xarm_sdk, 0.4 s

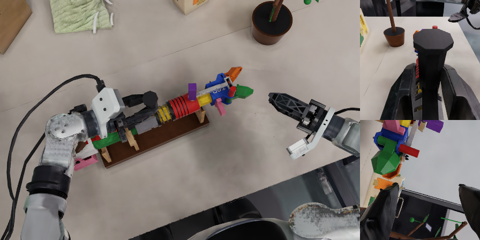R 263 -201 200, 76 64 -10, -13 30 94, 62. L 328 34 206, 7 -97 -22, -100 -7 0, 22. Camera 66 65 940, 28 -10 -96, -33 -94 0
right.set_servo_cartesian([262.9, -200.7, 200.2, 96.0, 18.2, 132.1])
right.set_gripper_position(669)
left.set_servo_cartesian([327.9, 34.2, 205.7, 178.8, -77.4, -84.6])
left.set_gripper_position(235)

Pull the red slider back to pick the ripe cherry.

right.set_gripper_position(662)
left.set_servo_cartesian([328.9, 36.5, 204.8, 175.2, -77.2, -80.3])
left.set_gripper_position(0)
